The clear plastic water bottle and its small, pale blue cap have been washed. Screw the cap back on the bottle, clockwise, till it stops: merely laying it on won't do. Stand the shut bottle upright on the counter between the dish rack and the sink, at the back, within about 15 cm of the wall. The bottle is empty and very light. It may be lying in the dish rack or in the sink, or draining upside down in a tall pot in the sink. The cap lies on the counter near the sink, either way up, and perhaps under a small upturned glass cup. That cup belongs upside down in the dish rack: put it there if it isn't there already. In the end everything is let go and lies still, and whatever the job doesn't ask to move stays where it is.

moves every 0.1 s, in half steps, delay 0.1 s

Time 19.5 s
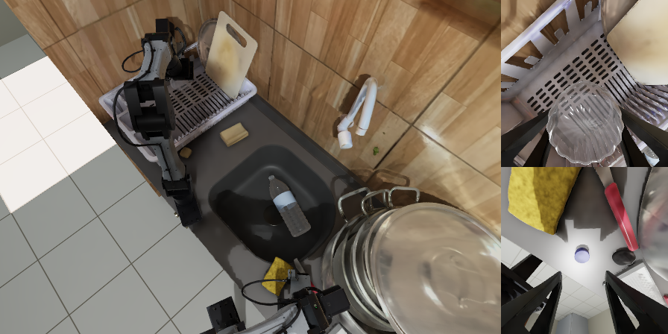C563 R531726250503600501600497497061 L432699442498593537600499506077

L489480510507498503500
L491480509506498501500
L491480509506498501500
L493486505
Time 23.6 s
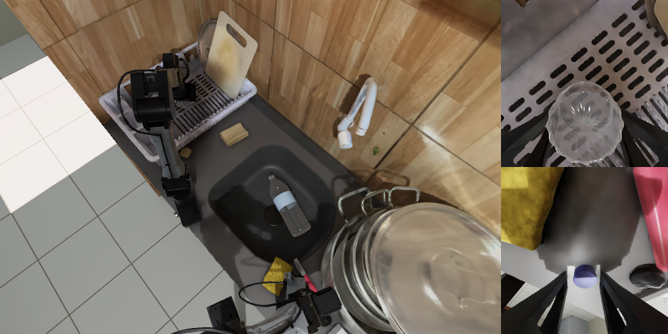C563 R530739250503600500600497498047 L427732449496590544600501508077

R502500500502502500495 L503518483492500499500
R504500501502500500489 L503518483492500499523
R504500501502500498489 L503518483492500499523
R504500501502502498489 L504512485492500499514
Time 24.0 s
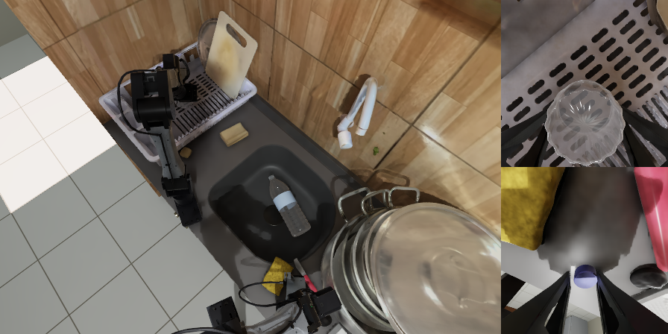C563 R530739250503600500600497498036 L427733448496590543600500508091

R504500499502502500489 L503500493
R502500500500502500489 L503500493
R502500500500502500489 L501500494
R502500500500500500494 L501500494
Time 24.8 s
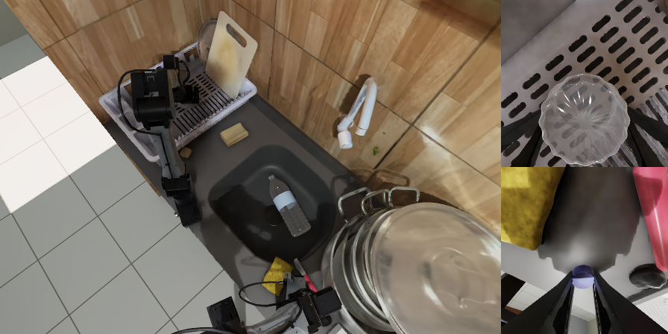C563 R530738250502600500600498498029 L427734445497592538600500507098

R497408533511480492500 L525366476508498499500
R483418545514470496500 L542362471510494496500
R475428550516464500500 L560376458505492495500
R475438548516464498500 L567406447499490496500
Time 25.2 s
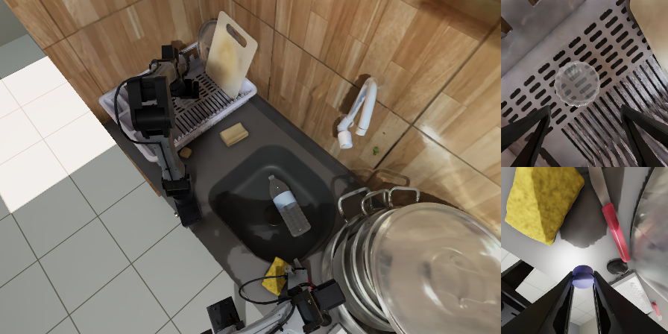C563 R532726255508599506599491507029 L432719439498593536600499507098

R481444547516466498500 L564428444497488496500
R483448545516468496500 L558438446499484496500
R489460534514478496500 L537448466504486497500
R489458534514478496500 L537450466506484497500
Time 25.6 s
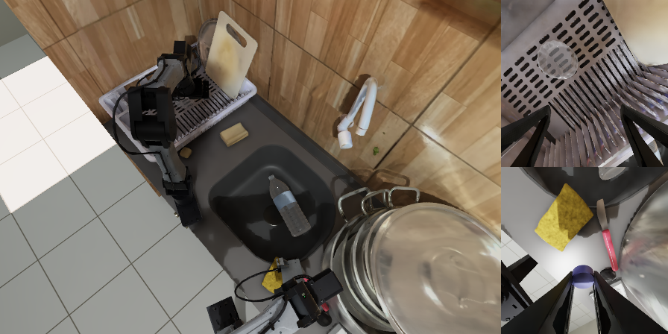C563 R530719262508599513597489522029 L443711429499595530600498509098

R492454538515476494500 L541452463506484497500
R493446548517472491500 L555450453504486497500
R494454537515478494500 L541454467506488497500
R494454537515478494500 L541460463506486497500
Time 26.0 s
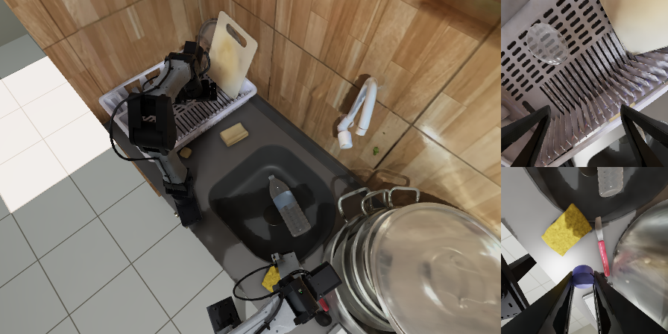C563 R529714267509598519594485531029 L451707422499596526599498512098

R492452540515476494500 L543464461506484497500
R491444548517470491500 L553460451506484497500
R494454539515476494500 L543466463508486497500
R494454539515476494500 L539474462506484497500
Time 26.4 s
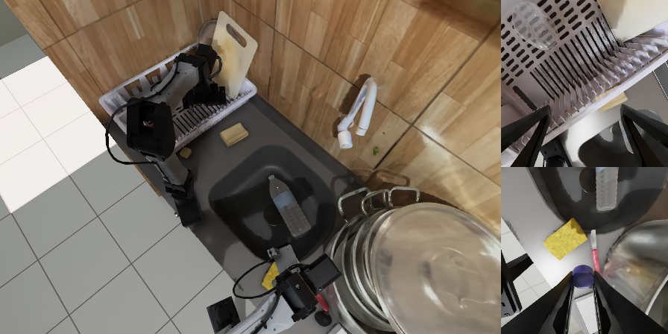C563 R529709272510596524590481540029 L459704414499597524599498514098

R492454542515476494500 L542480459504482497500
R492448550517472493500 L555482449503484495500
R494456541513478494500 L543484461505486495500
R494458539513476494500 L538490460505484495500
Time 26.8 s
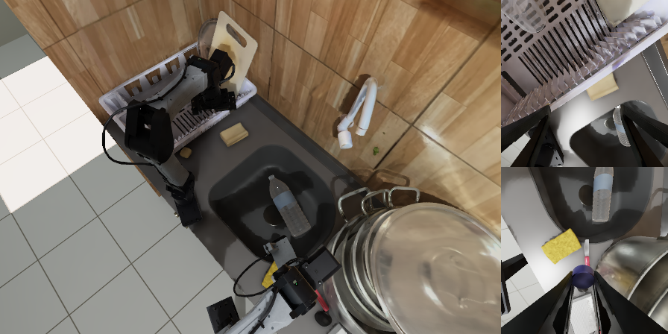C563 R528703277510595531584476548029 L468703407499598521599498516098

R492458542513474494500 L542496457503482495500
R492450550515470494500 L553502449501482496500
R494458541514476496500 L541498463503486495500
R492458542516476496500 L537504466505484495500
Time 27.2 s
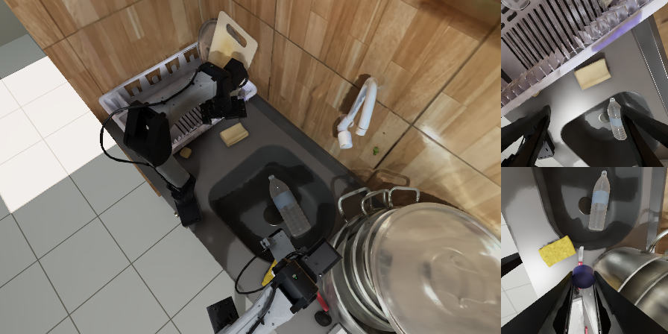C563 R528698282509593535578472556029 L476704399499598518598498519098

R490458542516476496500 L543510463503482493500
R490450550517472493500 L553518453503484493500
R490456542515476494500 L545510467505486493500
R490456540515476494500 L544516471503484491500
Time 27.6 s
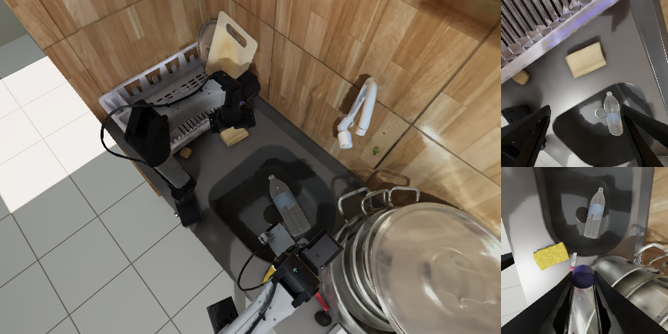C563 R528694288507591541571467562029 L483707390498599516598498522098

R488456542515474494500 L550524470502482490500
R490448550517470493500 L561534460500484490500
R490456540515476494500 L550528470500486490500
R488456538515476494500 L552528472500484488500
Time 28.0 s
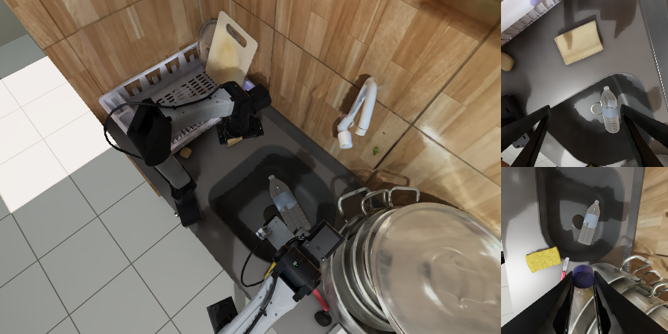C563 R527689293505589546563461567029 L489711383498599514597498525098

R486456541515474494500 L556530469498484486500
R487446549517470493500 L566540457496486486500
R488456540515476494500 L555532465498488488500
R486456539515476494500 L556532467498486486500
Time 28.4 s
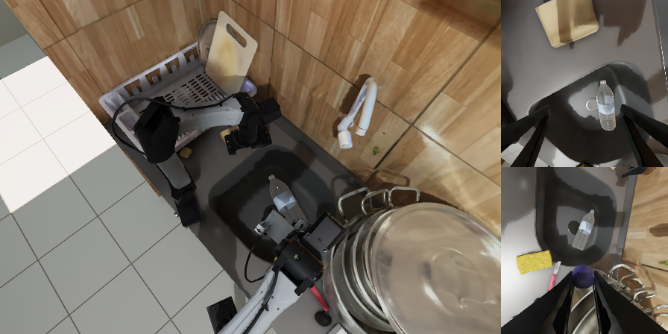C563 R527684298503586551555456571029 L496716377500599511596497528098

R484454539515474494500 L559534464496484484500
R485444547517470493500 L568542455494486485500
R488454538515476494500 L553534465496488486500
R483456537516474496500 L555532465496486486500
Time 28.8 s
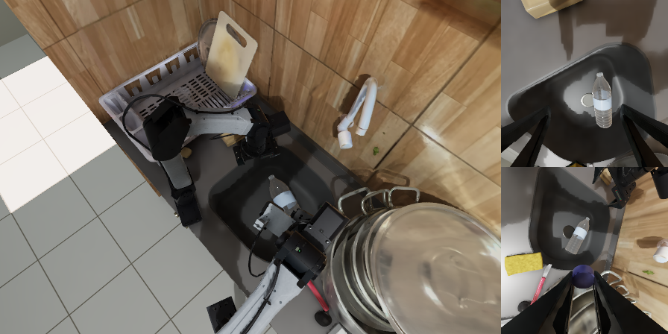C563 R526679304500583555546451574029 L503722370502600507595496532098

R482456539515472494500 L561532462496486484500
R483446547517470493500 L572540452494486485500
R484454539515476494500 L557530463494488487500
R483456535516476496500 L557530463494488485500
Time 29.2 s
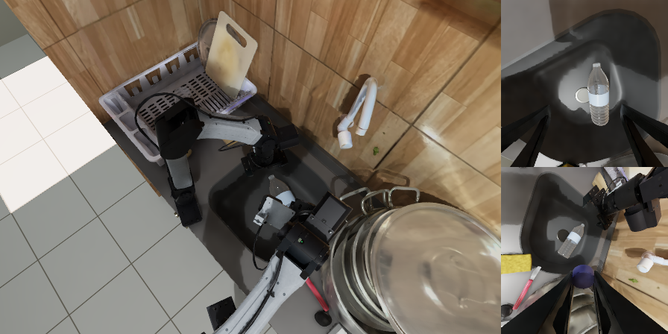C563 R525674309496581559536446576029 L510728363504600504594495535098

R481454537516474496500 L563528460493488483500
R482450543517470493500 L570534453492488485500
R483456537515474494500 L561528460494490487500
R483462531514478496500 L558520467494488485500
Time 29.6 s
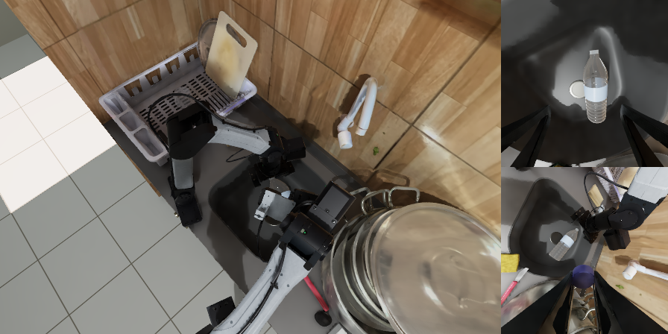C563 R525670314493578562527442577029 L516734357506600501593494537098

R482466525512480496500 L559508473495488483500
R482466527512480496500 L559506473495490483500
R483468523512482498500 L553506476496492484500
R485472521510484498500 L548504480498492486500
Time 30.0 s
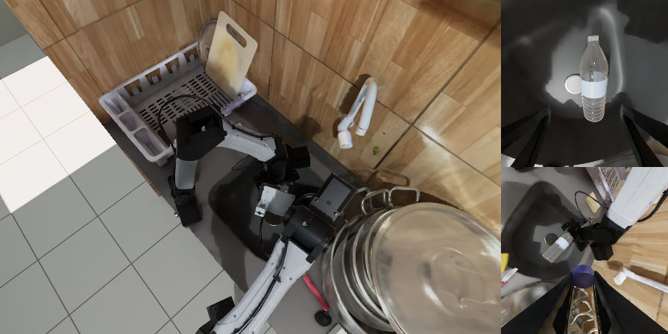C563 R524666318489576564519438576029 L521739352508600498591493541098

R484474517510486498500 L542500483498494488500
R484476515510488498500 L540498486498494488500
R486476514508488499500 L538498486498494488500
R486474516508488499500 L536500486496496488500
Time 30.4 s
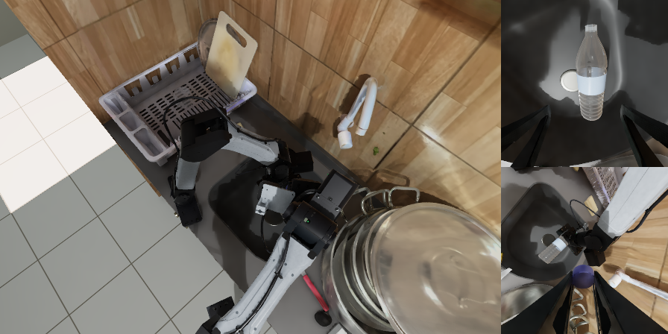C563 R524664319487575565515437576029 L524740349510600498590492542098

R488474516510488498500 L536500486496496488500
R486480512508490499500 L533498489498496490500
R487482508506492501500 L529494491498496490500
R487484508506494501500 L525492494498496490500
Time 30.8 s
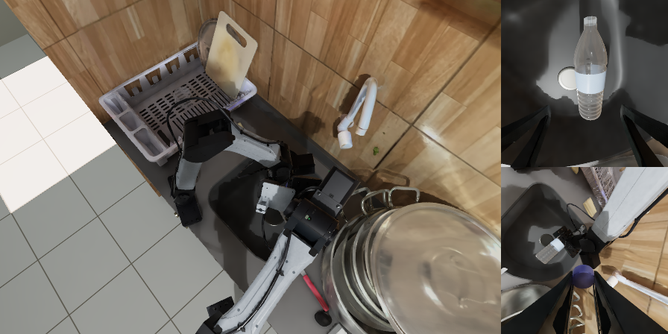C563 R523663321486574566512435575029 L526742348510599497590492543098

R489484508506494501500 L524492496498498490500
R489484506506494501500 L522492499501498492500
R489484506506494501500 L522492499501498492500
R491486505506496499500 L520492497501498492500
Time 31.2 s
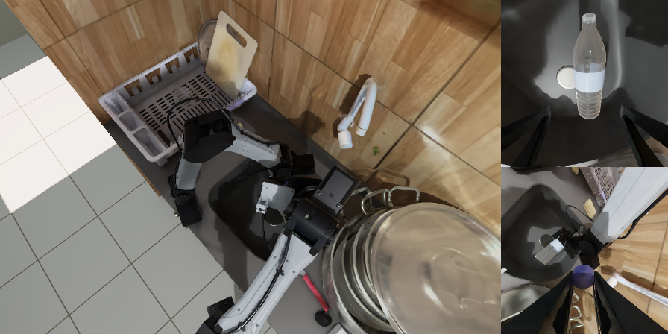C563 R523663321485574566512435575029 L527741347512599497590491543098

R493490505 L514494498
R496494503 L506498499
R500494502
R502496500
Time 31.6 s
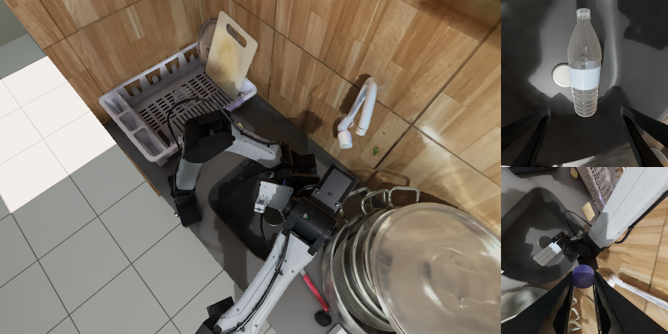C563 R522662322484573567511434574029 L529741347515599497589488544098

R502496500
R502496500
R502496500
hold
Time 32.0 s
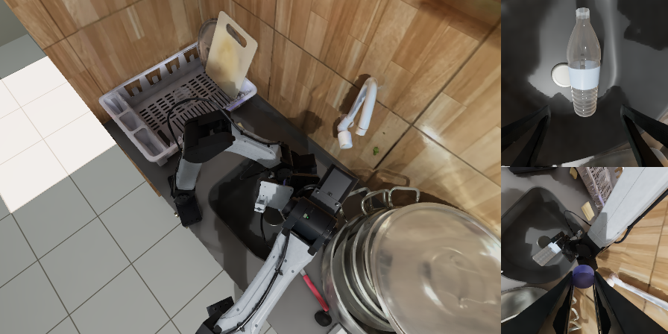C563 R522661322484572567510434574029 L529741347515599497589488544098

hold
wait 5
L501528504
L503558508502500502500
L502576510
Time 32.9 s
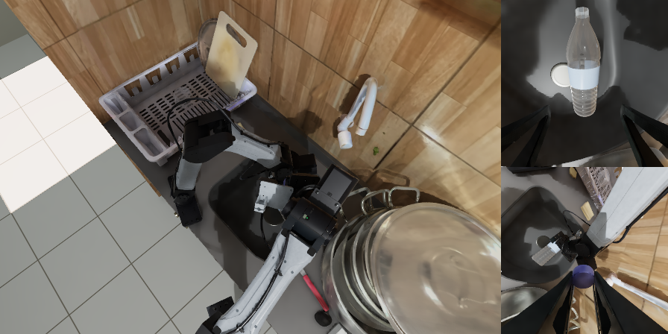C563 R522661322484572568510433574029 L530741347516599497589487544098

L502596512
L504594516
L510580515504500499500
L512572514
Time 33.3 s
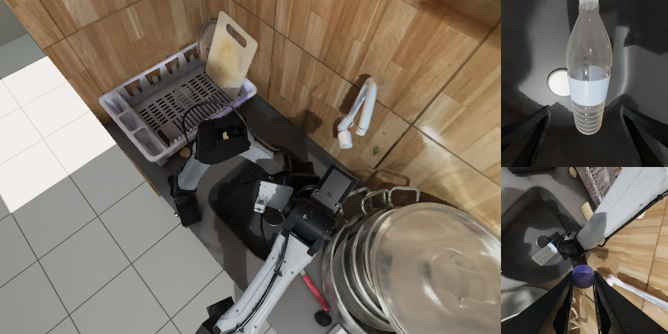C563 R522661322484572568510433574029 L529755347513599497589490544098

L513560516
L508556515
L504548516
L502534514
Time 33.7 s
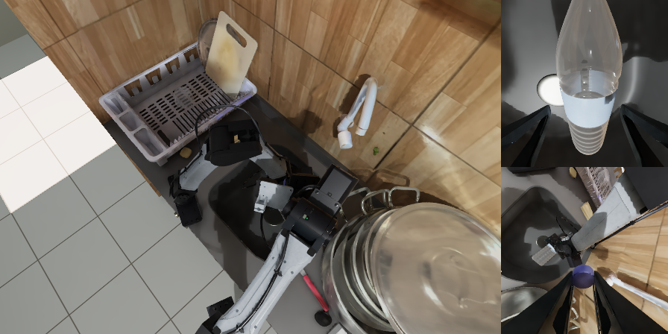C563 R522661322484572568510433574029 L531763348514599497589489544098

L500530512
L498530510
L496532511
L494534511
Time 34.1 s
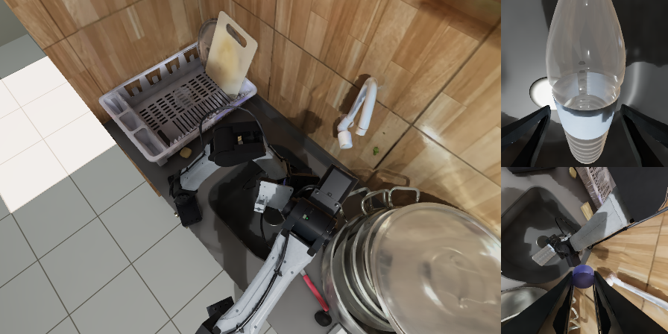C563 R522661322484572568510433574029 L532766348515599497589488544098

L496532511
L496532511
L496526511
L498520510
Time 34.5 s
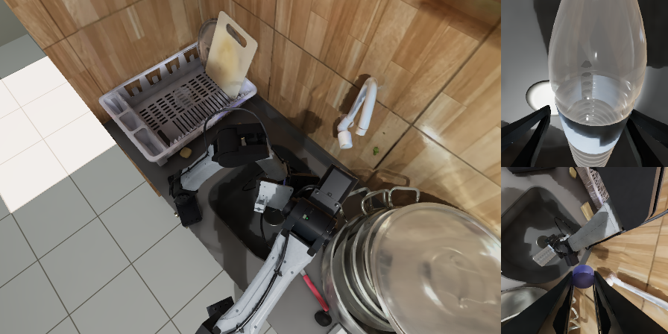C563 R522661322484572568510433574029 L532769348515599497589488544098

L498516510
L496514511
L496514511
L496514511
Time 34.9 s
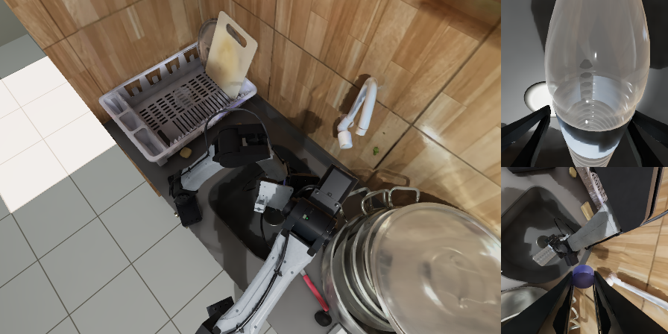C563 R522661322485572568510433574029 L532770348515599497589488544098

L495512509
L499506506
hold
L504498501
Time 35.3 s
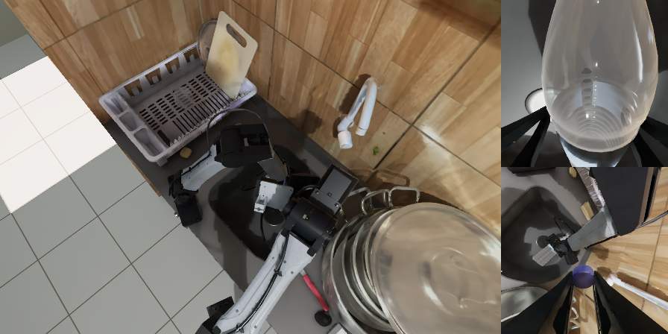C563 R522661322485572568510433574029 L531771349513599498589489544098

hold
hold
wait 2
L498500500502500502493
L498500500502500502493
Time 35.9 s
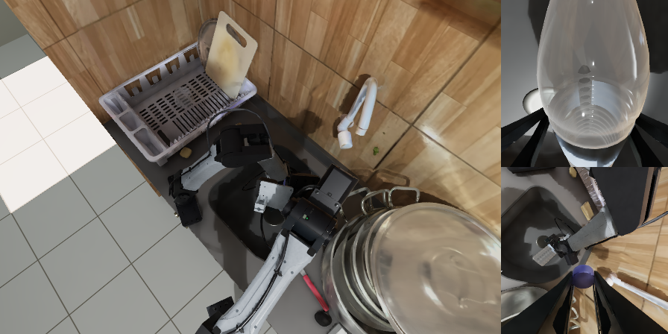C563 R522661322485572568510433574029 L532771349514599498589488544097

L498500498500500500486
L498500498500500500486
L497500496500500500486
L497502496500500500486
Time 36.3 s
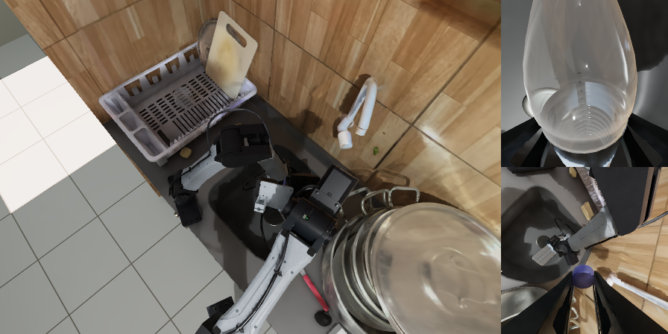C563 R522661322485572568510433574029 L532771350514599499589488544080

L497502496500500500486
L498500498500500500486
L496500499500500500493
L496500501500500500493
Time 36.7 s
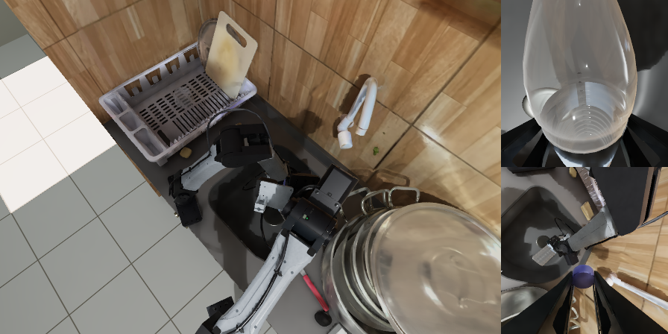C563 R522661322485572568510433574029 L532771350514599499589488544078

L496460501502502500493
L496418501504504501490
L496398501510512498490
L503388504517520493490
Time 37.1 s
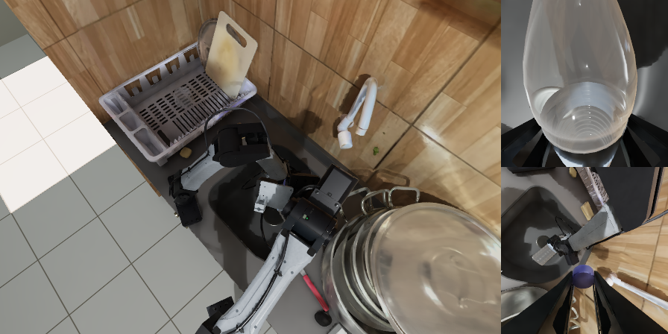C563 R522661322485572568510433574029 L531767350513599500589489543078

L499408504525530494490
L488432502530536497490
L482444503534540499490
L485444508536542496490
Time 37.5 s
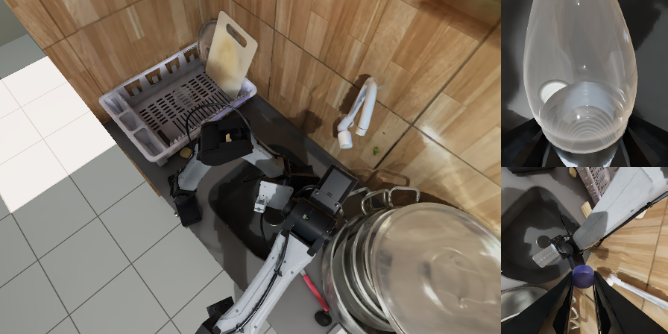C563 R522661322485572568510433574029 L531755350517598509594481530078

L494438511538544494490
L500434512539544492490
L502434512541546490490
L502434512541546490490
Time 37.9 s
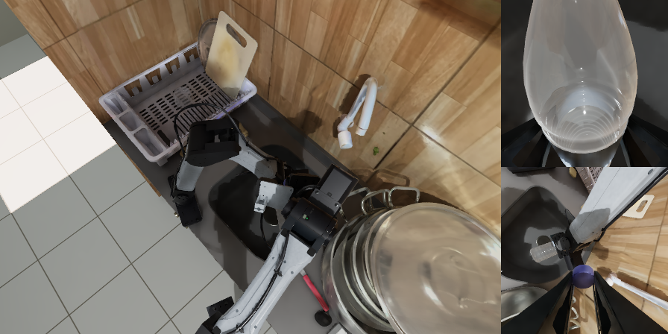C563 R522661322485572568510433574029 L528749350520596521597478507078

L506434513541544490490
L512430514541544488490
L514430512541544488490
L512428510543544487490
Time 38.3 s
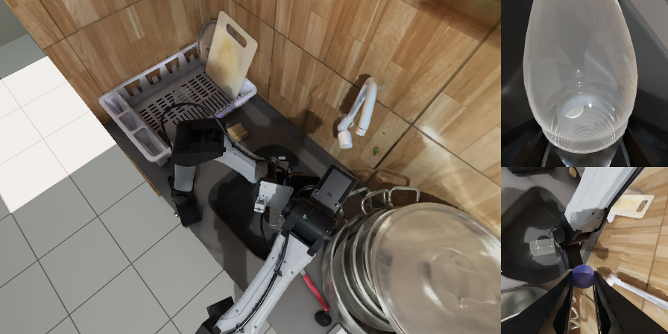C563 R522661322485572568510433574029 L526742351527591532596478481078

L512428510542544485490
L512426510542544485490
L514424510542544485490
L515422508542544485490
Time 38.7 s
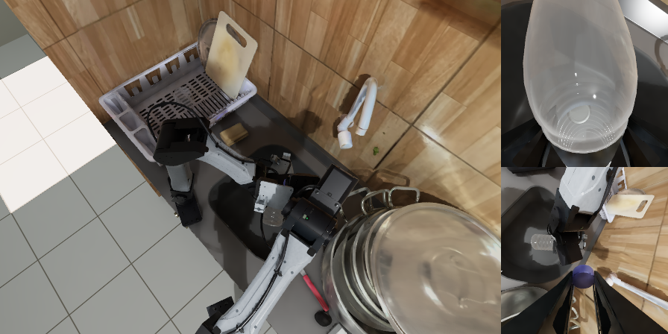C563 R522661322485572568510433574029 L524735352537584540589481458078

L517422505542544483490
L515422506542544483490
L515422504542544483490
L516420502542544483490
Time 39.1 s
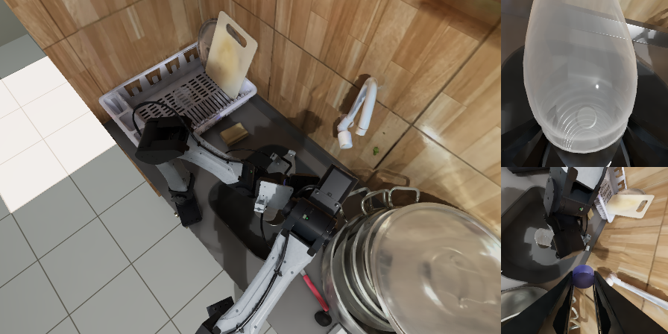C563 R522661322485572568510433574029 L523728352549575544576488437078

L516418500542544483490
L516418500542544481490
L516418500544544481490
L516418498544544481490
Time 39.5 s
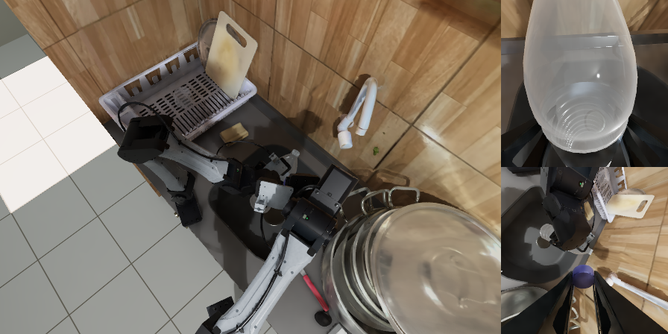C563 R522661322485572568510433574029 L522721352560566545561499420078

L516416496544542481490
L516416496542542481490
L515416494541542479490
L515420490542544481490
